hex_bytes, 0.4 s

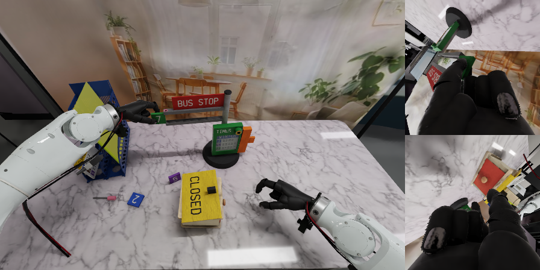R 194 579 250, -97 24 -3, -1 -17 -98, 37, tips 13 -113 201, 16 -163 199, -3 -121 122, 12 -123 89, 27 -118 103. L -172 445 501, 87 50 3, -7 7 100, 7, tips -3 132 209, -14 146 195, -22 118 121, -8 119 114, 8 117 107. Camera 704, 0 73 68, 100 0 0

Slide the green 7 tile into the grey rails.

8008008008008008008FB8008008008008008008008008008008008008008008007D480785C800800800FFF800800800800800800800800800800800800800800800
